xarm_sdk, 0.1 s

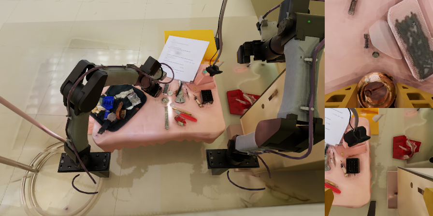R 276 -354 319, 46 0 -89, 1 -100 1, 93. L 352 16 13, 30 -25 -92, -64 -77 0, 33. Camera -187 -27 835, 47 1 -88, -2 -100 -2
right.set_servo_cartesian([276.0, -354.2, 318.7, 179.5, -27.5, 1.0])
right.set_gripper_position(850)
left.set_servo_cartesian([351.8, 15.6, 13.0, 179.9, -22.8, -39.6])
left.set_gripper_position(305)

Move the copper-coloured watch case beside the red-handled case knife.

right.set_servo_cartesian([275.9, -354.1, 318.9, 179.5, -27.5, 1.0])
left.set_servo_cartesian([349.8, 16.6, 34.2, 179.7, -22.6, -39.5])
left.set_gripper_position(270)
